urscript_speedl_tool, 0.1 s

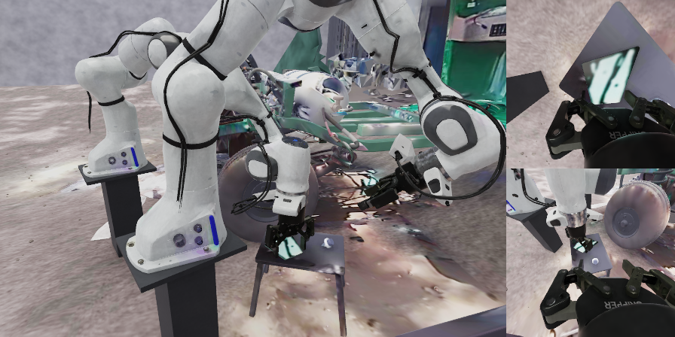R 297 383 766, -68 63 37, 47 0 88, 88. L 106 560 775, -1 100 1, 91 1 41, 88. Camera 761, 0 35 93, 100 0 0

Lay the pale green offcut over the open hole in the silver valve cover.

speedl(in_tool([0.000, 0.000, 0.000, 0.00, 0.00, 0.00]), a=5) # right
rq_move(0) # right
speedl(in_tool([-0.007, 0.016, -0.025, -0.02, -0.01, 0.00]), a=5) # left
rq_move(115) # left
